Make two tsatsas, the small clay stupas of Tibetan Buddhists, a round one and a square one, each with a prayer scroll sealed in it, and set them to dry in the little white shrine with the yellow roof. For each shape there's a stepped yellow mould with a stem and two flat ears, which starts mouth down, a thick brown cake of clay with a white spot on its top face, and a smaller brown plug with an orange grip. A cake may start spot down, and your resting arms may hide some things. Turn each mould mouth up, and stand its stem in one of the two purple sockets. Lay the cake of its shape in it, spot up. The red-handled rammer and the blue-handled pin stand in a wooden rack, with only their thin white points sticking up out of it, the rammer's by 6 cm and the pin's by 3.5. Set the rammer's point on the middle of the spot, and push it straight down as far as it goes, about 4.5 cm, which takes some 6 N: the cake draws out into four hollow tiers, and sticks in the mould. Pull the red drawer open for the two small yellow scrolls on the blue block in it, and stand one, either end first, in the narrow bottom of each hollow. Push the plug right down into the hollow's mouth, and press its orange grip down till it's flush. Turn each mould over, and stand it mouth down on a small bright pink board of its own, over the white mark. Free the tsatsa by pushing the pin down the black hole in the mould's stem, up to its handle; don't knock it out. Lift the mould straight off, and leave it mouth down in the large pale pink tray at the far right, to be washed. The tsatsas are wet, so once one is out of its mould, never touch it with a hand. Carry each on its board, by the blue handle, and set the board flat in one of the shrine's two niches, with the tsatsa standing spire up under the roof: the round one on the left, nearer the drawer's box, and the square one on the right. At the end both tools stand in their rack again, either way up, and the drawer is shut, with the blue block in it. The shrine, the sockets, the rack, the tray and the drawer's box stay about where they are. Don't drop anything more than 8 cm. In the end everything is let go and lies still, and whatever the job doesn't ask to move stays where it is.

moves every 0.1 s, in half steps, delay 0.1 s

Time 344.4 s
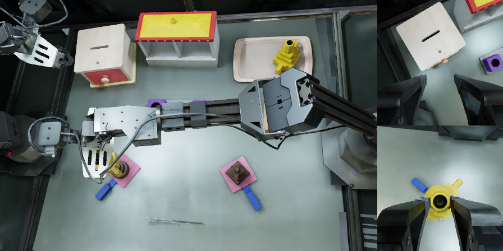C567 R412675299450586499501500400024 L392660360521590537413500549040

R500512497
R500506500
R500504497
hold
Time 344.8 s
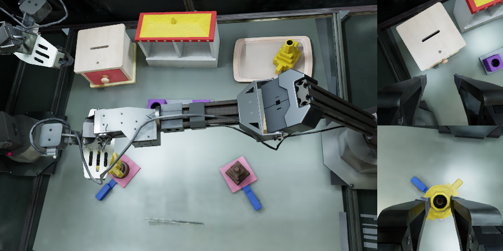C567 R412676299450587499501500400024 L392660360521590537413500549040

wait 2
R521478516500510500490
R542458532500518500490
R577436562500532503490
R598418584501540504490
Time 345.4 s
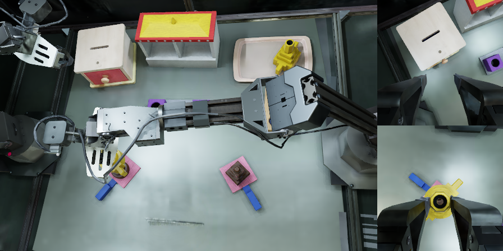C567 R418673302452588503493499400024 L392660360521590537413500549040

R613426602501546504490
R618442611501546501490
R621456611501546501490
R625462607503546500490
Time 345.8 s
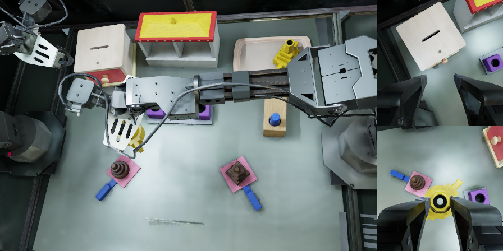C567 R437662318453587516466499406024 L392660360521590537413500549040

R627472605503546500490
R628478607501546499490
R630488608501546499490
R631498607501548499490
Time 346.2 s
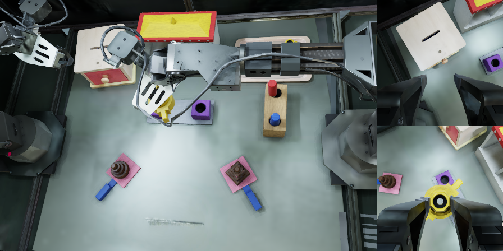C567 R457656335458586528442498418024 L392660360521590537413500549040

R631508607500548497490
R630514603501546496490
R631524604501548496490
R633536603501548496490
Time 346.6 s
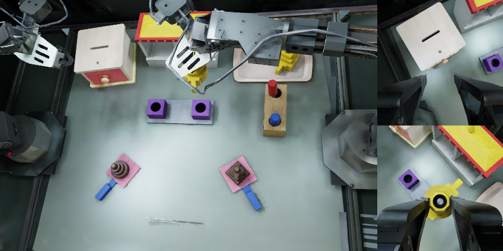C567 R479656352467586539422498437024 L392660360521590537413500549040

R630548600500550497490
R626558596499550496490
R617578590499548496490
R610598583499546496490
